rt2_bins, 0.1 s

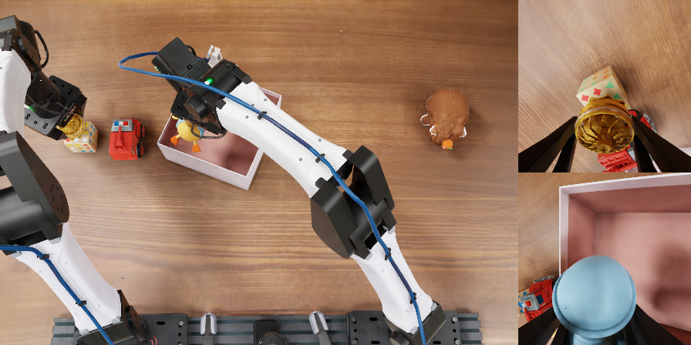R 405 126 113, 33 20 -92, -31 -90 -30, 42. L 391 382 92, 0 -1 -100, 88 -48 0, 51. Camera 29 25 884, 31 -1 -95, -1 -100 1

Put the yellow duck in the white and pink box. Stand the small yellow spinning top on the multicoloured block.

0 128 128 118 125 131 128 255 128 128 126 128 129 127 232
